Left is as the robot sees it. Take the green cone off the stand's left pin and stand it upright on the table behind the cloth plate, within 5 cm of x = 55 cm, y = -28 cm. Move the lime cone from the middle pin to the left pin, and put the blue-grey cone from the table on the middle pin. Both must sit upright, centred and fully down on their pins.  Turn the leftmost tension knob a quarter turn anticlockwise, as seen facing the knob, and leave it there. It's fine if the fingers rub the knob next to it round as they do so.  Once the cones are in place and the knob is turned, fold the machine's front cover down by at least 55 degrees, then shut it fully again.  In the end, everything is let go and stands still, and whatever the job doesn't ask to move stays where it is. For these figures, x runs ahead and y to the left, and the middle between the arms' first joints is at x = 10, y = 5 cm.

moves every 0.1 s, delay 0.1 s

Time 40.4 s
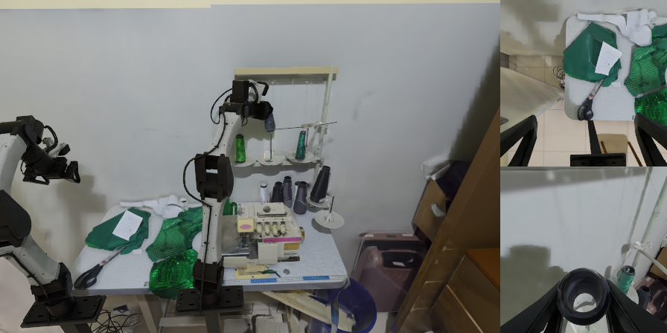C531 R516584511558523578580499440040 L342624437498590543600498509098

R500496497
R500497497
R499497497
R499497498
R499497498
R499496498
R499497498
R499497498
R499496498
R499497498
R499497498
R500504498498500502500
R500511498496499503500
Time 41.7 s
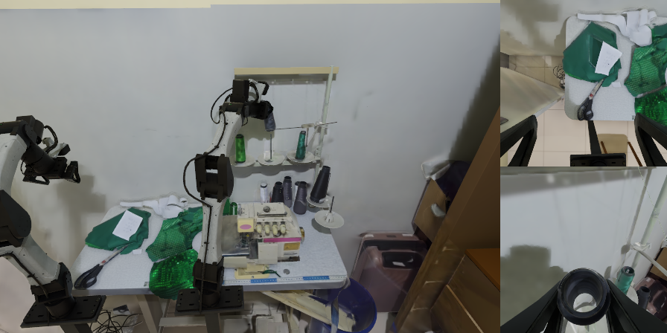C531 R516584511558524578581499441040 L342624437498590543600498509098

R502519500494499505500
R504525502494500506500
R507534506493500507500
R508542511491500508500
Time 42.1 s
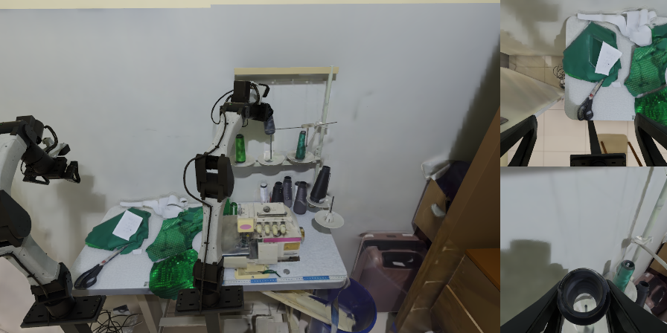C531 R516587510556528578581499442040 L342624437498590543600498509098

R509551515489500509500
R510560518488501510500
R510563519487501510500
R509561517488501510500
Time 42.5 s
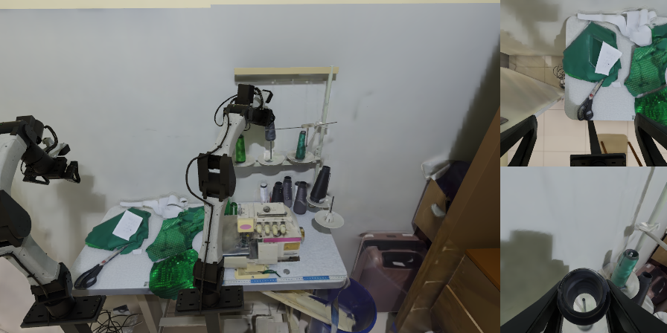C531 R519596512555537575581499442040 L342624437498590543600498509098

R507554514489501509500
R507548512491501508500
R506542510492501507500
R506538509494501506500
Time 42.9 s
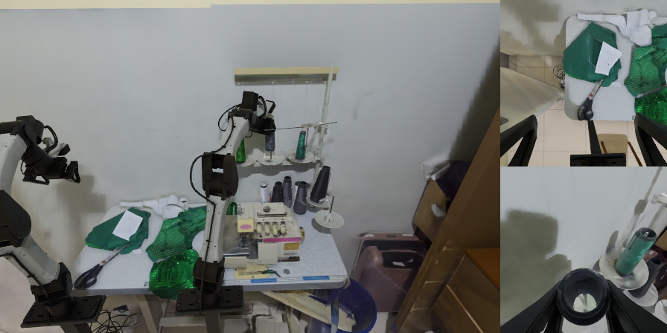C531 R520608515551548571581499442040 L342624437498590543600498509098

R505534509494501505500
R505532509494501504500
R504531508495501504500
R504527508495501503500
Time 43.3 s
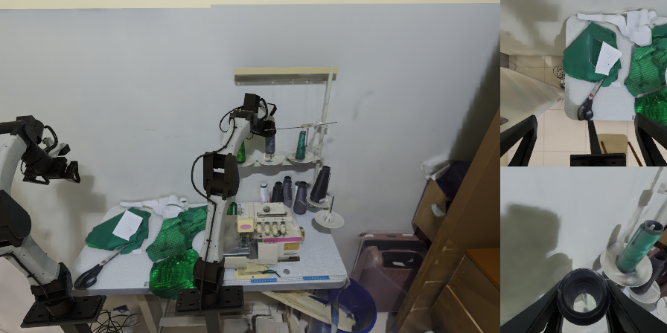C531 R521611515550550571582500442040 L342624437498590543600498509098

R504523506496502503500
R504523506496502503500
R504523506496502503500
R504522507497502503500
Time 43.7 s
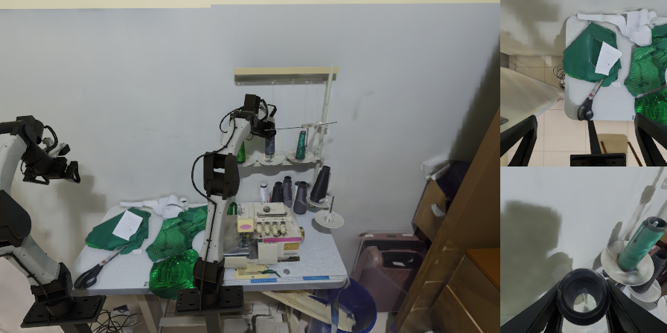C531 R521612515550551570582500442040 L342624437498590543600498509098

R504519506497501502500
R503512503
R501503500
R500498499
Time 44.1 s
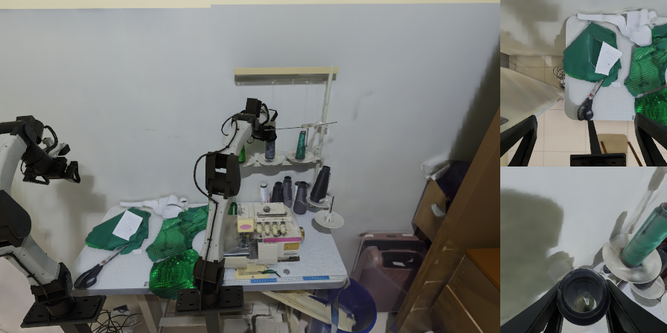C531 R522618517549554568581499441040 L342624437498590543600498509098

R499498499
R499498499
R499498499
R499497499
R499496500
R499494500
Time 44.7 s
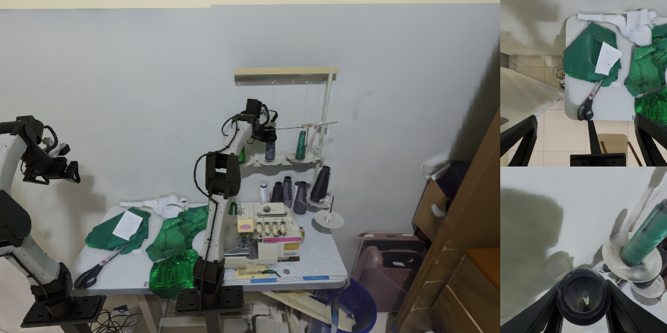C531 R522619517549555567581499441040 L342624437498590543600498509098

R500494500
R500494500
R500497499500500501500
R500501499498500502500
R500502499498500502500
R501505501497500502500
R502515502495500503500
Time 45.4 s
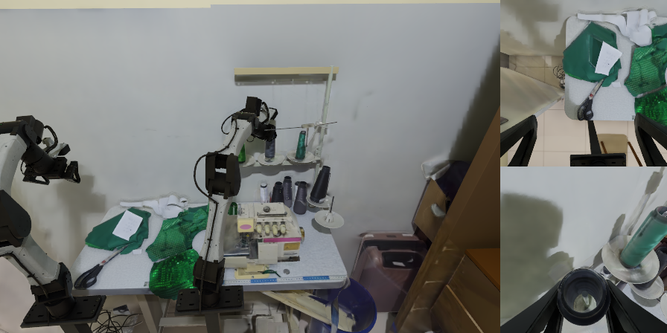C531 R521616516549554568581500441040 L342624437498590543600498509098

R503520503495500503500
R503522503495500503500
R503522503495500502500
R502522503495500502514
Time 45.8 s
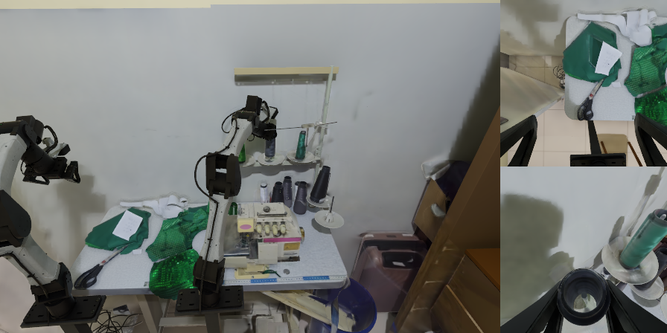C531 R522615516549554569581501441040 L342624437498590543600498509098

R502521503495500502514
R502519503495500502510
R502518503495500502500
R501518503495500502500
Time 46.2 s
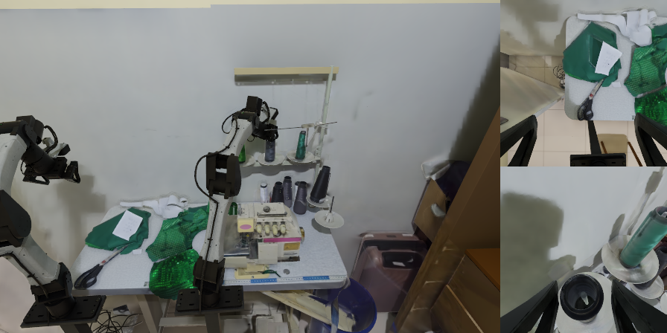C531 R522616517549555568581501441052 L342624437498590543600498509098

R501515502496500502500
R497505495497500501500
R494494490
R491486485501501500500
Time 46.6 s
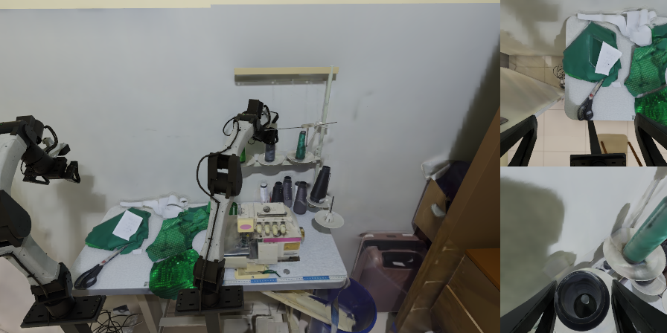C531 R522621517548558566581499441053 L342624437498590543600498509098

R487479481
R486469480507502500500
R487460482512503499500
R484462481518504501500
